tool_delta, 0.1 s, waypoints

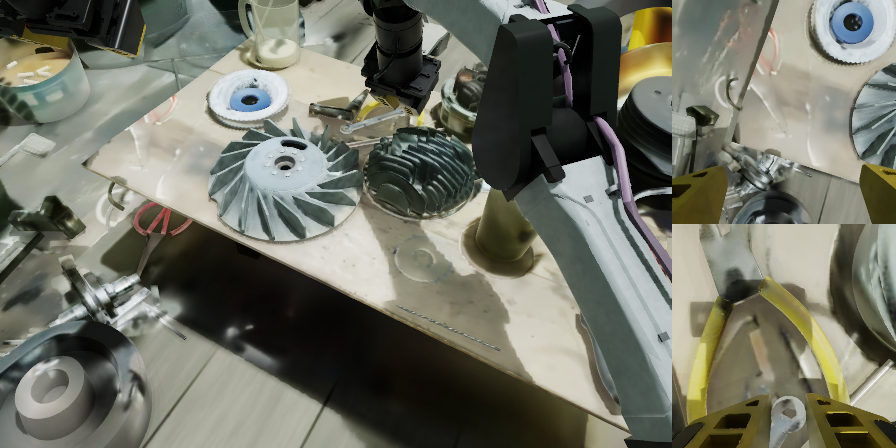R 113 441 607, 19 94 29, 86 -1 -51, 18. L -249 279 483, 9 87 48, 99 0 -17, 71. Camera 475, 2 76 65, 100 -3 0

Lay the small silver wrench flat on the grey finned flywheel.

R517488468508507503496 L500500500500501501499
